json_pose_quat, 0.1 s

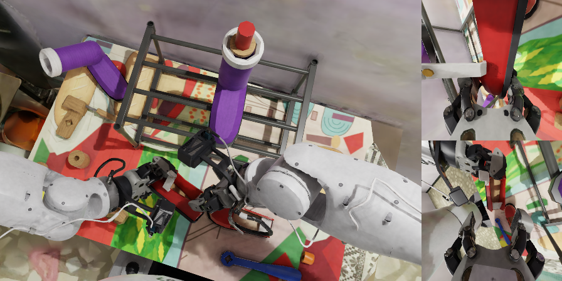R 271 21 250, -17 54 -83, 83 -38 -41, 84. L 281 129 149, 49 -53 -69, -71 21 -67, 56. Camera 221 -5 960, 21 7 -98, 30 -95 0
{"right": {"position": [0.271, 0.021, 0.250], "rotation": [0.286, -0.827, -0.479, -0.066], "gripper": 0.084}, "left": {"position": [0.281, 0.129, 0.149], "rotation": [0.071, -0.497, 0.774, -0.385], "gripper": 0.056}}

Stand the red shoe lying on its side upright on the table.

{"right": {"position": [0.273, 0.025, 0.254], "rotation": [0.293, -0.830, -0.471, -0.061]}, "left": {"position": [0.284, 0.126, 0.167], "rotation": [0.100, -0.478, 0.750, -0.447], "gripper": 0.016}}
